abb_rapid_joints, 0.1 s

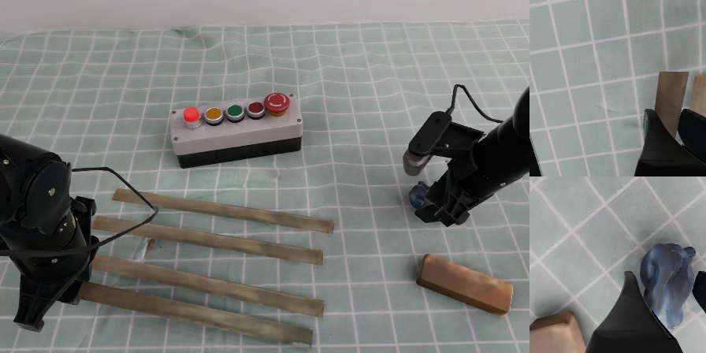R joints 7 102 -59 20 37 -56, 353 -188 24, 20 25 -95, 75 -66 -2, 51. L joints -15 85 -45 12 54 -99, 234 262 55, 1 17 -99, 98 -19 -2, 21. Camera 30 31 517, 60 2 -80, -2 -100 -3
T_ROB_R: MoveAbsJ [6.5,102.3,-58.6,20.3,36.7,-56.5], vmax, fine, tool0;
T_ROB_R: g_MoveTo 51.1;
T_ROB_L: MoveAbsJ [-15.0,84.8,-44.6,11.6,54.4,-98.7], vmax, fine, tool0;
T_ROB_L: g_MoveTo 21.3;

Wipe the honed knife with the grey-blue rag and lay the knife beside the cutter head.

T_ROB_R: MoveAbsJ [6.5,102.2,-58.4,20.5,36.5,-56.7], vmax, fine, tool0;
T_ROB_R: g_MoveTo 38.8;
T_ROB_L: MoveAbsJ [-14.9,84.3,-44.8,11.4,54.5,-98.6], vmax, fine, tool0;
T_ROB_L: g_MoveTo 0.0;
